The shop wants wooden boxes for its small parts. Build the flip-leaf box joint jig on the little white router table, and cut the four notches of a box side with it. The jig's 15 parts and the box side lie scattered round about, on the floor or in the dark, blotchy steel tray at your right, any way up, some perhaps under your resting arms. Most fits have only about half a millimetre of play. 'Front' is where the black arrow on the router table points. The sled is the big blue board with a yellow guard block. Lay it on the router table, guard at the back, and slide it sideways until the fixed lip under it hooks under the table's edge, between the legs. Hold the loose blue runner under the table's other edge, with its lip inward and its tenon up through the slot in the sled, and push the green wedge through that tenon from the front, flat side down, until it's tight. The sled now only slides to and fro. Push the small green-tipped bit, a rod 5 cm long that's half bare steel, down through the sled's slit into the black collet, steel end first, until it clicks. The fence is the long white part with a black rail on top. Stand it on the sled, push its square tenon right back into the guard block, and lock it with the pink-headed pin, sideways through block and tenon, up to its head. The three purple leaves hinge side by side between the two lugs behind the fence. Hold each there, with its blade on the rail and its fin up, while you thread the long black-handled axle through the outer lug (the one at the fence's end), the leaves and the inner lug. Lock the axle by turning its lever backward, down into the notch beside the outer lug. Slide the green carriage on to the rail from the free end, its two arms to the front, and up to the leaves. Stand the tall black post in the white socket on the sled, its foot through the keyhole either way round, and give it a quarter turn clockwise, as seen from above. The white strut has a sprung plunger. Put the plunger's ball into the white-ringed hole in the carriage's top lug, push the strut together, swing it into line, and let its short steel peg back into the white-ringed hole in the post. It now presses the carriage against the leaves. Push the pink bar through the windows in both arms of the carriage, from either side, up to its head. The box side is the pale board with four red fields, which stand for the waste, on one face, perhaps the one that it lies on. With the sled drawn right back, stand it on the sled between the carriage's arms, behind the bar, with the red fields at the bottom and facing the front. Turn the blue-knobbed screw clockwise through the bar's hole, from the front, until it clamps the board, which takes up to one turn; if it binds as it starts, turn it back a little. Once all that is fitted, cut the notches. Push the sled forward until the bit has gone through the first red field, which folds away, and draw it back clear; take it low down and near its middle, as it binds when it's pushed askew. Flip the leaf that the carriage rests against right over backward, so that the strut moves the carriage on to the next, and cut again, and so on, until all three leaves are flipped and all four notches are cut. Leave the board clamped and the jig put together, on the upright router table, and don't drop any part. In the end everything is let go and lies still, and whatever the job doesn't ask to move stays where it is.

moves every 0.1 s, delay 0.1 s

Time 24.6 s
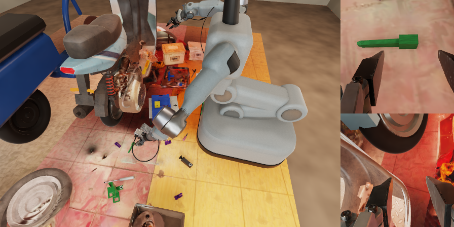C550 R499670658441563550576564509035e627609586 L441767410439576523535499594053e503631348

R526496531500512503500e507512495
R508500508499503501500
hold
hold
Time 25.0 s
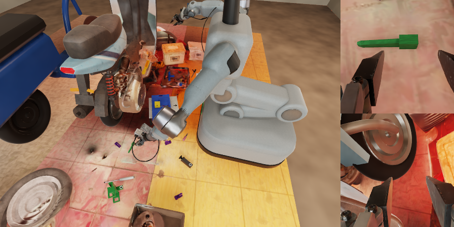C550 R506669666445562556575566501035e630612584 L441767410439576523535499594053e503631348

hold
R521503518499510501500
R541506536497519503500
R553517538494524504500
R554525532493524505500
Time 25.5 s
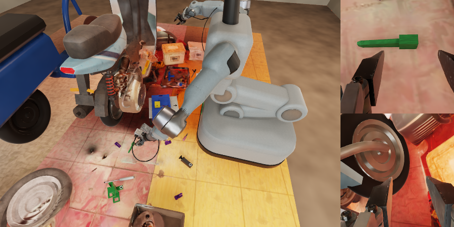C550 R519671677456563564570569481035e631614583 L441767410439576523535499594053e503631348

R552537520490523505500e506522491
R550544513489523505500e503529490
R540552501487522505500
R532556493486521505500
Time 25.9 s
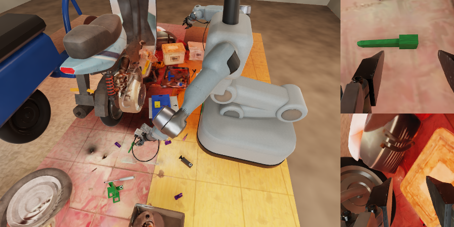C550 R539689682473570566553568449035e632623579 L441767410439576523535499594053e503631348

R523559484485518505500e493537490
R516561478485516505500e491546486
R504561470484515506500
R498557467484513505500
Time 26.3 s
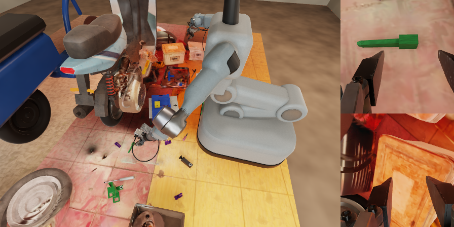C550 R546713673482582554532557425035e629637575 L441767410439576523535499594053e503631348

R492554464485511504500e481543484
R488553462485510504500e477549479
R478550457484509506500
R476545459486508505500
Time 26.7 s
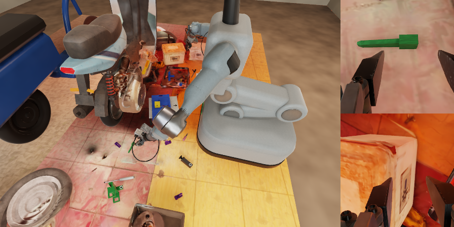C550 R542735658483591537517540410035e621653569 L441767410439576523535499594053e503631348

R474542456486507504500e472536480
R472541454485506504500e468538476
R466536453485506505500
R466532455486505504500
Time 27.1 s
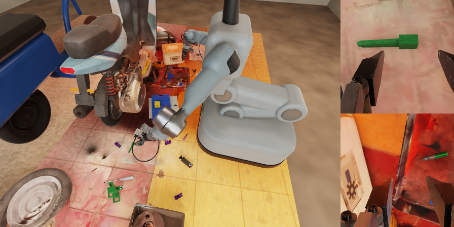C550 R530751639480596520506521403035e609666561 L441767410439576523535499594053e503631348

R464530452486504504500e466526478
R464528451487504504500e463527474
R467522461489503504500
R476518475492502502500
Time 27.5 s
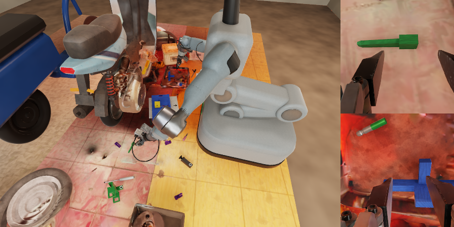C550 R516763620475597503501503400035e597674554 L441767410439576523535499594053e503631348

R487517488496501501500e479508490
R493518494e482508489
R497510499
R499503502
